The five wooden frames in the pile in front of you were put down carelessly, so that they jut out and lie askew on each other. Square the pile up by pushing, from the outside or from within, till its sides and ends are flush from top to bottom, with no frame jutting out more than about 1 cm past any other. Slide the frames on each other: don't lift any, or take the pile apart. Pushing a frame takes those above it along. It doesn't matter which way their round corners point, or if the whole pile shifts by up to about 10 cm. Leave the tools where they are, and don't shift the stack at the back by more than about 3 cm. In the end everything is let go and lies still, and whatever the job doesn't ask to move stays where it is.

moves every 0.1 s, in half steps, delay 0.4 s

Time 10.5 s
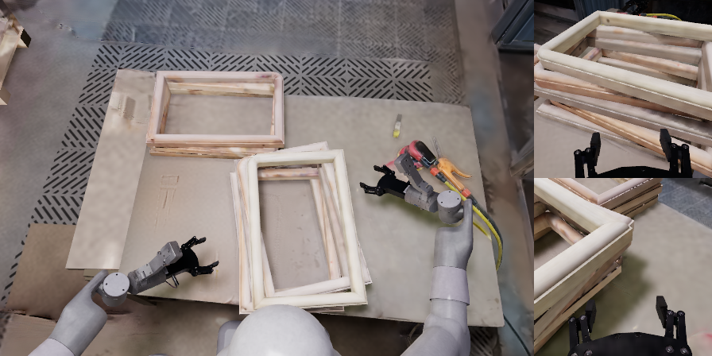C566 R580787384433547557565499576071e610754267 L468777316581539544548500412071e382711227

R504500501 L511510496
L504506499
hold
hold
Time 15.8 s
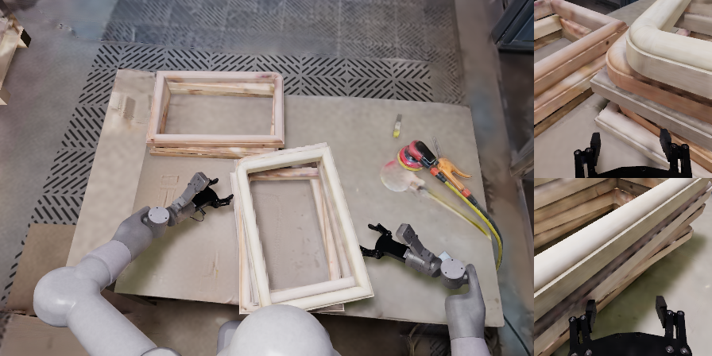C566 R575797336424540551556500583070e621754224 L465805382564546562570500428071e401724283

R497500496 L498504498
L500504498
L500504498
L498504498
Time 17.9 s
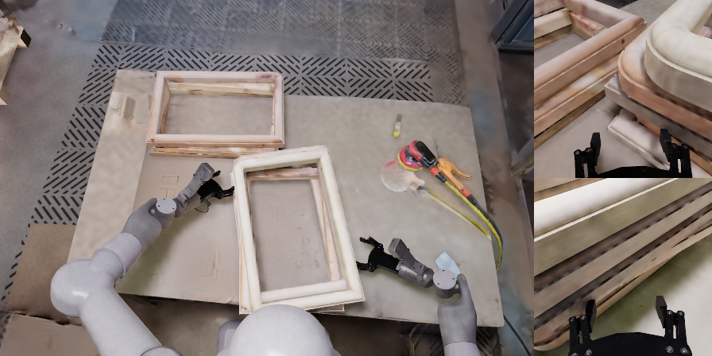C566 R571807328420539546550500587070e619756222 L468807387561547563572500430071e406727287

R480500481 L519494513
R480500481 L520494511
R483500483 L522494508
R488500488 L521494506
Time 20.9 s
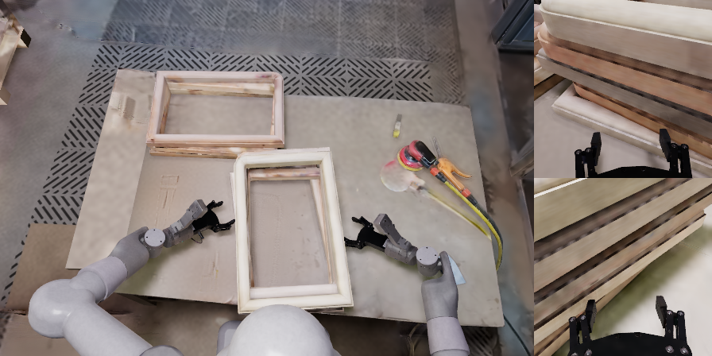C566 R567814353427544552558501581070e611763242 L470812352578539549553500415069e395727274

R501496597502512498500 L516516394501516494500
R496496572502510498500 L519510424501512496500e492512477
R493494552502508498500 L521506446501508496500e495512483
R495496527 L516500477
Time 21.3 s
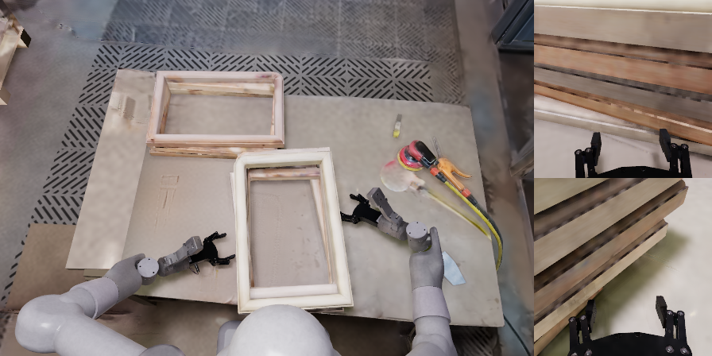C566 R567817375432547557565501576070e603764259 L473815326587533537539500408069e391727268

R494496511 L511498494
R490496500 L508498501
R483496497 L504498501
R481496495e488512492 L506496499
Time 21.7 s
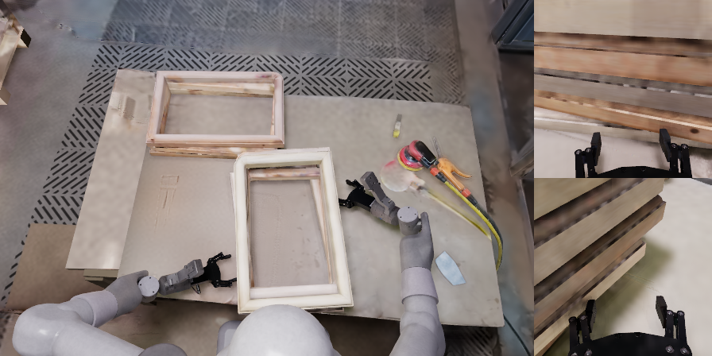C566 R564818385436548560568500573070e598762268 L477817314590531532533500406069e390729264

R479496496 L508496497
R475496498 L509496494
R474498501 L513496494
R472498503 L515496491
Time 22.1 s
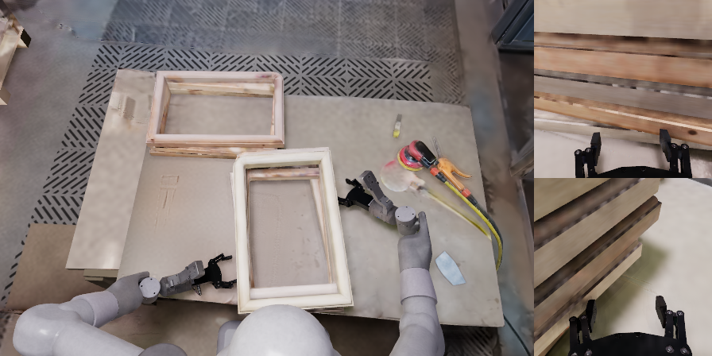C566 R564817385437548561569499572070e597763268 L477817314590531532534500406070e390729264

R472498505 L514494489
R472498505 L516494489
R472498505 L518492489
R474498505 L518492489
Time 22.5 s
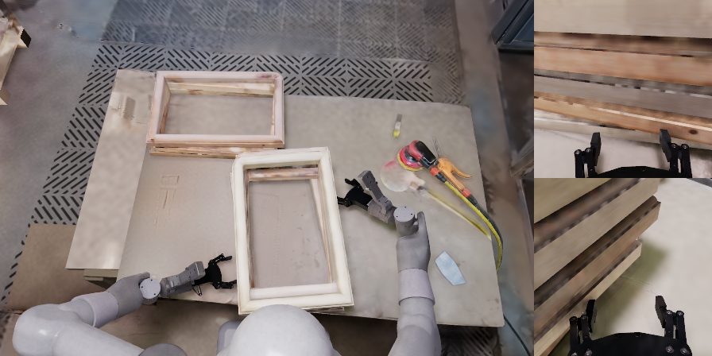C566 R563817385437548561570499572069e596764268 L477817314589532532534500406070e390729264

R474498505 L518492489
R474498503 L519492491
R474498503 L518492489
R474498505 L518492489
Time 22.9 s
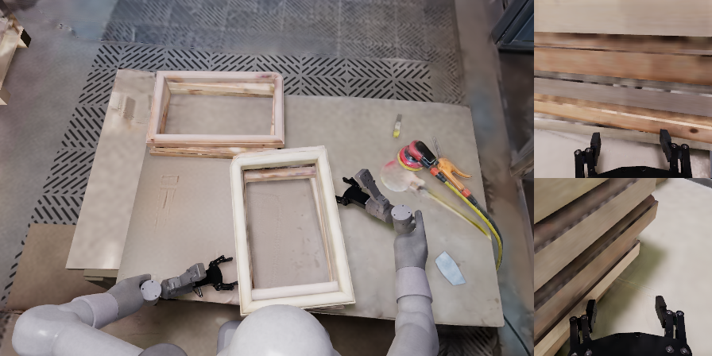C566 R561817387437548561570499572069e595764269 L478817312589532533534500406070e390729264

R474498505 L518492489
R476498502 L517492491
R478498500 L515492493
R482498499 L513492496
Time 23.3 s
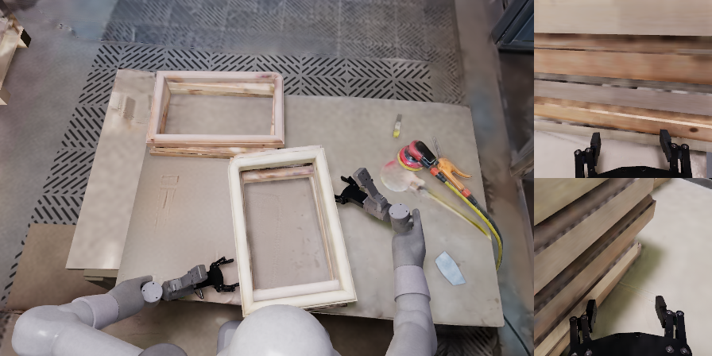C566 R560817388437548561570499572069e594763270 L478818311589532533534500406070e390729264

R484498499 L514490498
R483498497 L514490498
R485498497 L514492498
R485498497 L514492498
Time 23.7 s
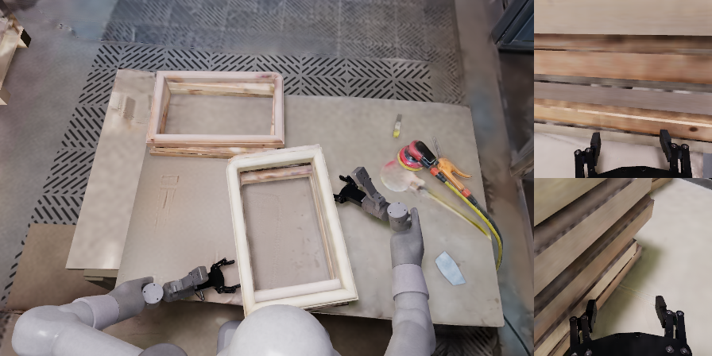C566 R559817388437548561570499572069e593763271 L479818310589532532534500406070e390729263

R485498497 L512490498
R485498497 L512490498
R485498497 L514492498
R485498497 L514492498
R485498497 L512490498
R485498497 L512490498
R484498499 L515492495
R482498501 L517492495
R480498502 L519490495
R480498502 L519490495
R482498499 L517490495
R484498499 L513490496
R486498499 L514490498
R486498499 L514490498
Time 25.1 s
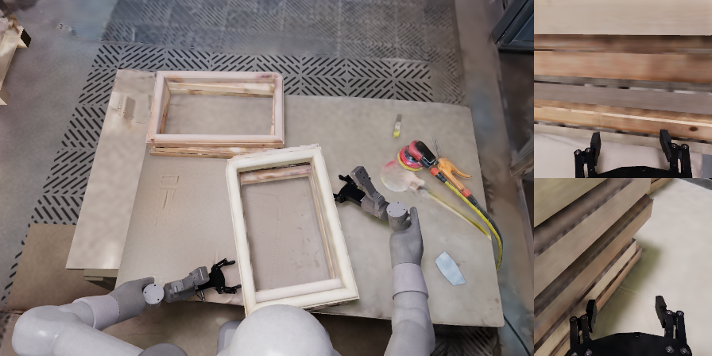C566 R558817389437548561570499572069e593763271 L480818310589532532534500406070e390729263

R486498499 L514490498
R486498499 L514490498
R485498497 L514490498
R485498497 L514490498
R486498499 L514490498
R486498499 L514490498
R486498499 L514490498
R486498499 L514490498
R486498499 L514490498
R493496493 L505488503
R500494488502496502500 L496486511500500498500
R513488471503494504500 L479480540500494500500
R529486456501494504500 L465478565501488504500
R535482437500494502500 L462474592501484506500
R539480424502494500500 L465466610499482506500
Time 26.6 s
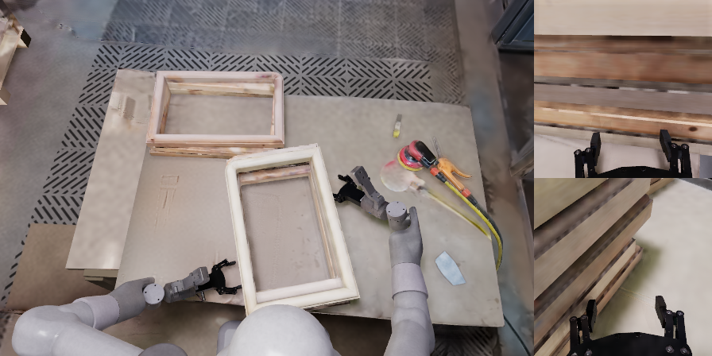C566 R557817388436547561569499573069e594764269 L480817310589532532534499406070e390729263

R542478407502494500500 L467462624499482506500
R540476395502494500500 L468460630499480506500
R539476389502494500500 L472458631499480506500
R539478387502494500500 L472458631499480506500
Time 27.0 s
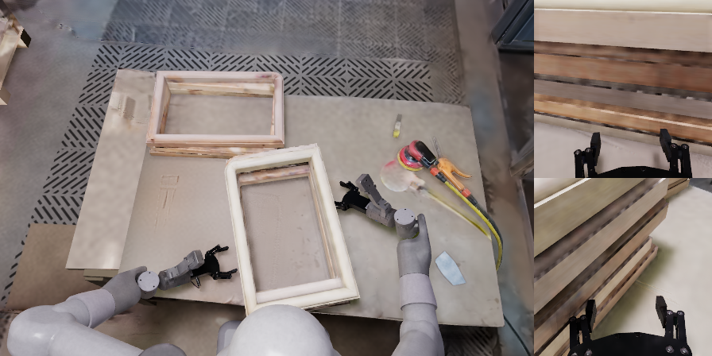C566 R559811376430544556563500578070e601765259 L473813327584536540544498410070e389726264

R537478388502492498500 L472458631501480506500
R535476390502492498500e534474405 L472458629499482506500
R530478403500494498500e524474417 L477462620499482506500
R519482413500494500500 L484462615501482506500
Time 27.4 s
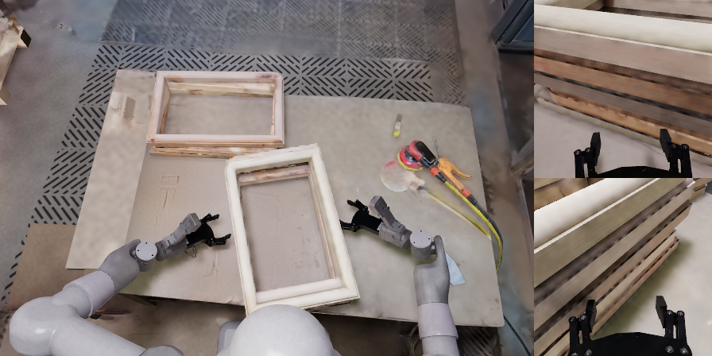C566 R564804354425540552558500582070e610764241 L466806353575541551557498418070e391724269

R511488437 L497472584501488504500
R506494456500498498500 L505476562501492504500
R502496477 L510488535
R498500490 L515488518
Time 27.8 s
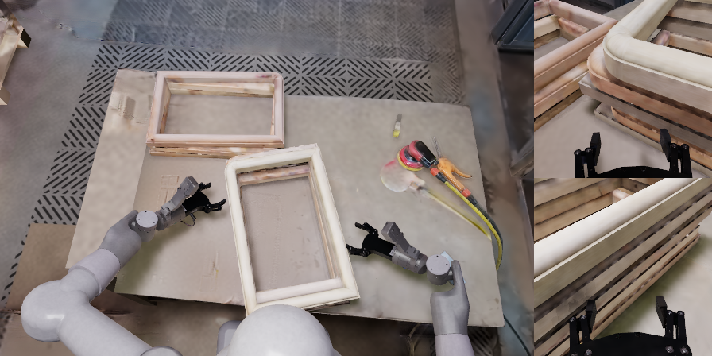C566 R566798334421539547551500586070e615760224 L460800378565546560568499427070e396723277

R499500494 L512494508
R501500496e511486494 L516494507e504510501
R504500497e511488496 L515494505e502510502
R504500499 L513494502
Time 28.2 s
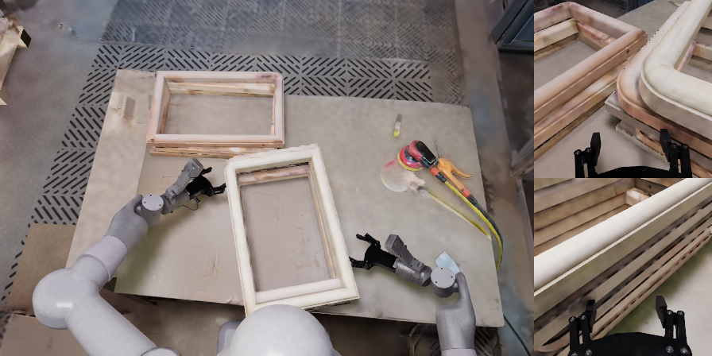C566 R566797328420539546551501586070e617757218 L461798386562547562571500429070e399723282

R504500501 L510496500
R504500501 L510496498
R504500501 L510494498
L510496498
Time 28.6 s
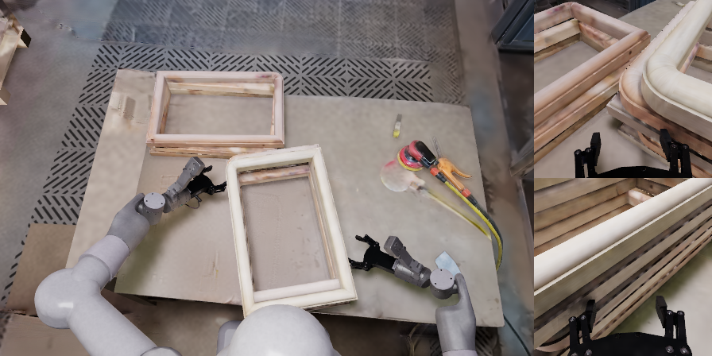C566 R566797327420539546551501586070e617756217 L462797387562547563571500430070e400724282

L508496499
L508496499
L506496499
L506498499
L504498499
hold
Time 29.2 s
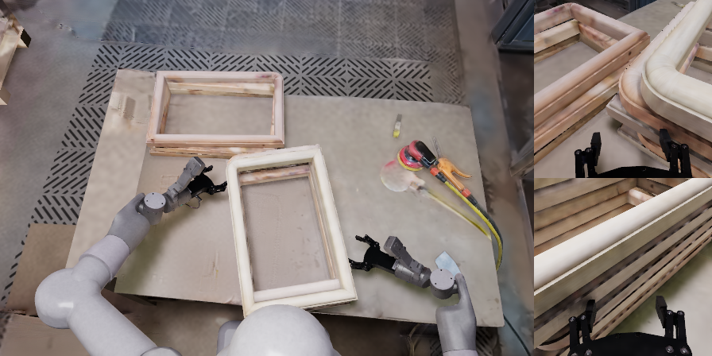C566 R566797327420539546550500586070e618756217 L463797387562547563571500430070e400724282

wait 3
R504498501 L492498491
R507496503 L483498485
R514492510500502498500 L473486464501508504500
R521488515 L464476447501512508500
R520478521499502496500 L470450436502520514500
R519474525497502494500 L488434421503530518500
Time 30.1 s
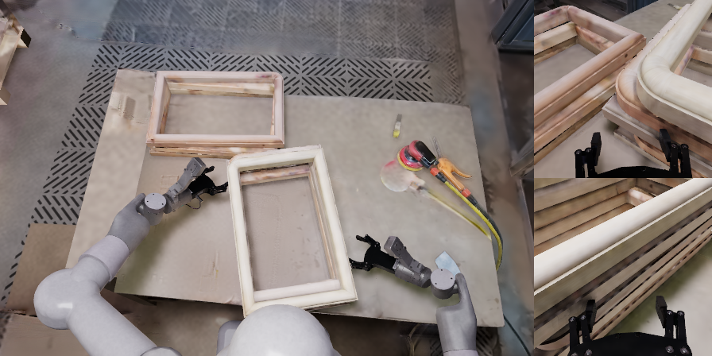C566 R566797327421539546551500586070e618755218 L464796384564546562570500428069e398722280

R513466528497502494500 L497422423505532517500
R510460531499502492500 L499426423503532520500
R504454536499502492500 L510436431505532519500
R501452538497502492500 L521444437505532517500
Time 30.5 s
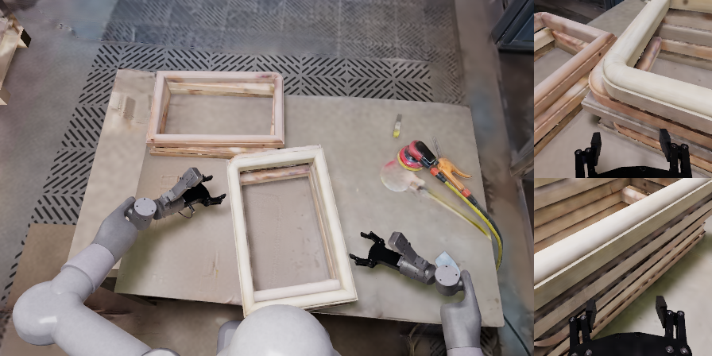C566 R570794330422542547552501585070e620754220 L463786369571551549554506416069e392716272

R495446541496502491500e520478543 L535458443505532517500
R492438546496502489500e519476549 L540466452505532517500
R492436546496502489500 L553478456503536518500
R492436548498502490500 L564484460505536519500
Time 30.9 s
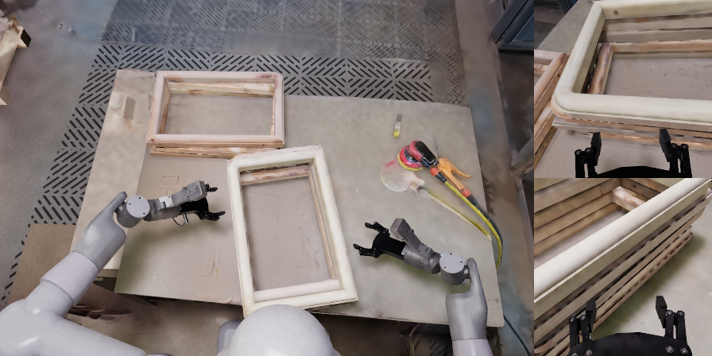C566 R571787336426548547554501584070e623751226 L469773351575560529527514405069e388709266

R493444542498502490500 L577492462505538519500
R494450536499502492500 L583496463505540519500
R495460529499502494500 L597502462506544521500
R498468525499502496500 L608504458505548526500
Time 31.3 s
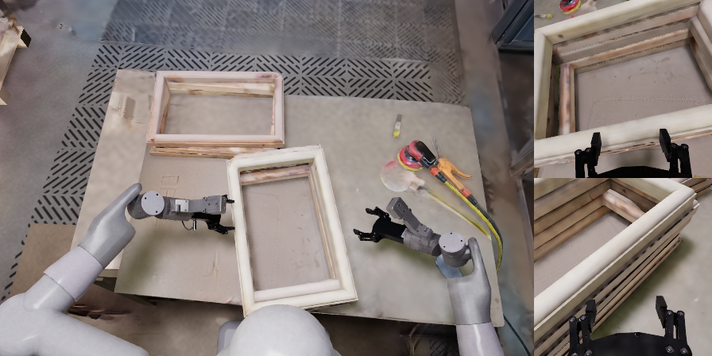C566 R570776345431555546556501583070e625748235 L481768340572569511496519402069e391705271

R499478516 L609504460505548526500
R498486511500500498500 L606502465506546521500e612478584
R499494504 L590510472505538519500e607486564
R498496502 L577516476505532515500
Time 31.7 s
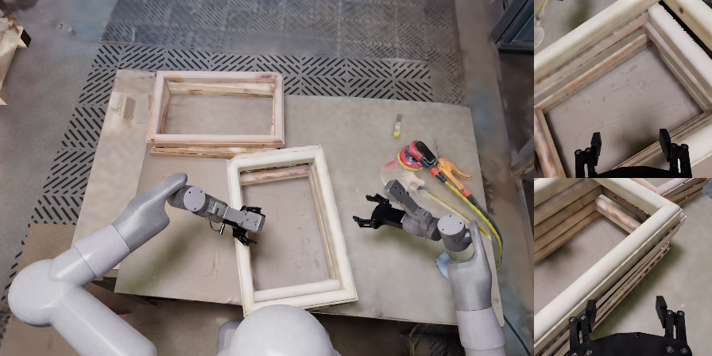C566 R569769351434559546557500582070e626746242 L502769329559580489459518410069e404701286

L560530481504528513500
L550540485504524511500
L536558487502518510500
L527568489502516510500e564508515
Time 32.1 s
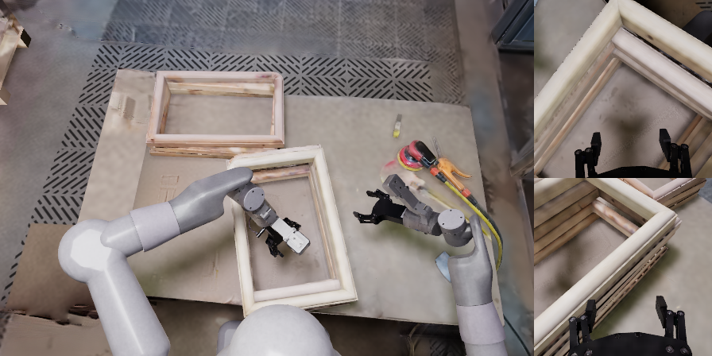C566 R569767352434560546557499582070e626745245 L522770320541588475431512429069e425697301

L513588492501512508500e553518513
L504602497501508506500
Re506490499 L497602496499506506500
Re506490497 L499592496501506506500
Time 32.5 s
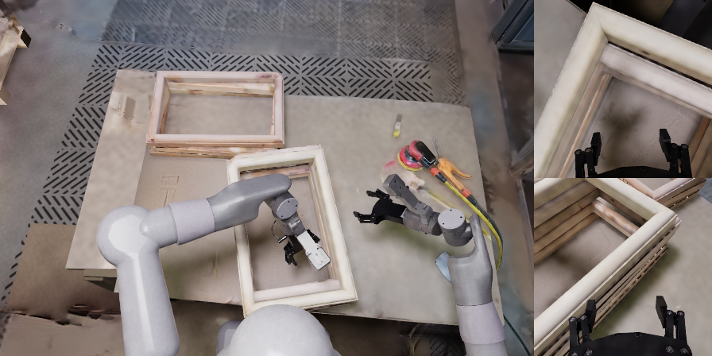C566 R569767352435560546557500582070e626745245 L531781315529591471418508443069e440699306

R504500501 L499560496
L499536492
L498516502
L497508507
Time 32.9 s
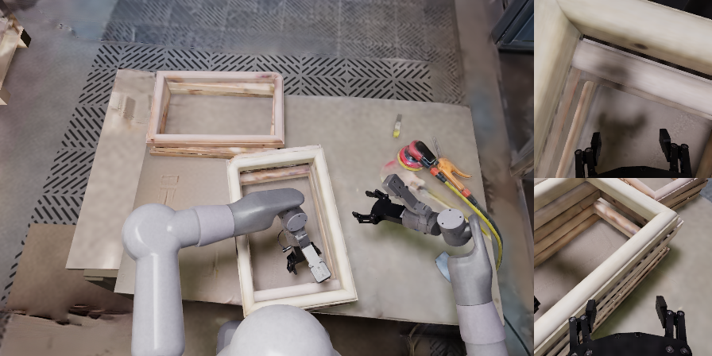C566 R569767352434560546557500582070e626745245 L532802311522593469413505451069e449705308

L498504513
L498504513
L496504513
L496504513
